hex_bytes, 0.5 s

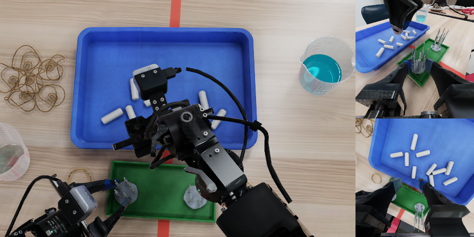R -42 827 264, -26 91 31, 91 12 40, 39. L -94 849 157, 76 32 57, 60 -1 -80, 30. Camera 900, 0 95 32, 100 0 0

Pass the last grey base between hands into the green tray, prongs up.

82E81291B7BE7A78E391C803804802800800800BD1
